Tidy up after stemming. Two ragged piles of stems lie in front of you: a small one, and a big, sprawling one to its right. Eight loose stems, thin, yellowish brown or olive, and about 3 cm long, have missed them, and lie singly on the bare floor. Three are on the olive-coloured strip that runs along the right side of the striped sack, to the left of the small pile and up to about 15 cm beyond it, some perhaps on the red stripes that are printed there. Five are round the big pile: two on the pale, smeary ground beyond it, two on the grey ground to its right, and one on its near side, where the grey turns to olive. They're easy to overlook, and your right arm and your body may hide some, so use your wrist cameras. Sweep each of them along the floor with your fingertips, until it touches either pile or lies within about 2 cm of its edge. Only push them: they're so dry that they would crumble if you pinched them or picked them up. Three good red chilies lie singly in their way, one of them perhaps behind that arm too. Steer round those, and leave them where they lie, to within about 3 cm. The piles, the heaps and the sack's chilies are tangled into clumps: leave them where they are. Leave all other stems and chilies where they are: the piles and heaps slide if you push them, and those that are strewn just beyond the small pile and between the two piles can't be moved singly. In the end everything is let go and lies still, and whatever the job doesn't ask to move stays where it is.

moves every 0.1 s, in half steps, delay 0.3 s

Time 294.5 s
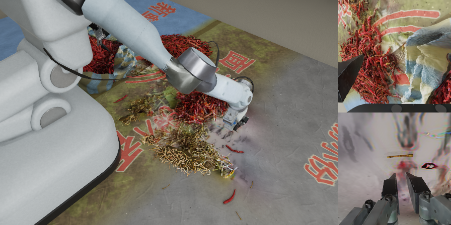C546 R582745463522593530421500561014e511616398 L431701563558581499419558486101e311591557

R497502503
R497502503
hold
hold
hold
R500506497500506500500
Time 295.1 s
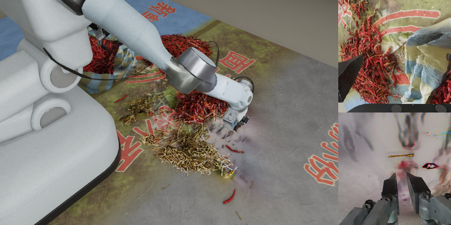C546 R581745463522593530420500561014e510616399 L431701563558581499419558486101e311591557

R501510496500510500500
R497512494500510500500
R497512492500510500500
R494510492500510500500
R494508495500512500500
R491506495501506501500
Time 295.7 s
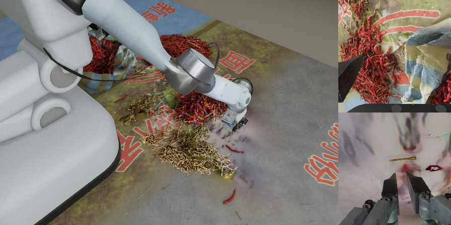C546 R582748462525593528425500566014e510617399 L431701563558581499419558486101e311591557

R490506496
R487504488
R478504480
R475504474499510501500
R473506476499516501500
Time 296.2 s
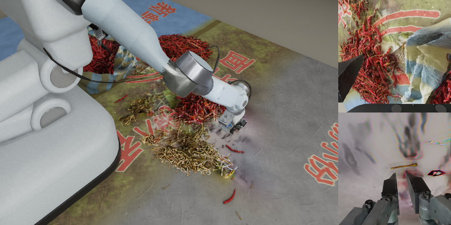C546 R580749460526592528428500569014e508618396 L431701563558581499419558486101e311591557

R474506481499522501500
R474504481499528501500
R472504483500526503500
R472504486500524503500e491502483
R487500493499514501500e500498494
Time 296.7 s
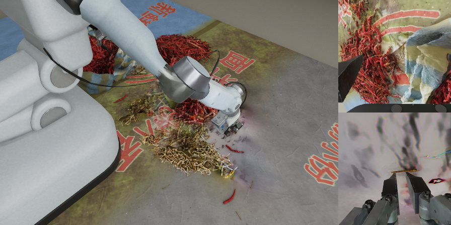C546 R577749456531592522440501580014e506618391 L431701563558581499419558486101e311591557

R499498501
R509498505
R516500509
R509504505
R500506497
